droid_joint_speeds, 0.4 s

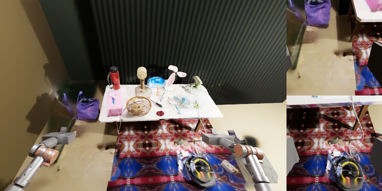R joints -102 78 113 -99 26 46 -11, 656 -458 155, 73 1 -68, 0 -100 -2, 72. L joints -80 -90 92 -101 15 45 -21, 661 458 163, 75 1 -67, 0 -100 -1, 72. Torso joints 426. Base. Camera 149 -1 939, 75 -2 -66, -1 -100 2

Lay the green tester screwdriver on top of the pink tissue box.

[0.00, 0.00, 0.00, 0.00, 0.00, 0.00, 0.00, 0.00, 0.00, 0.00, 0.00, 0.00, 0.00, 0.00, 0.00, 0.00, 0.000, 0.045, 0.022, 0.000]
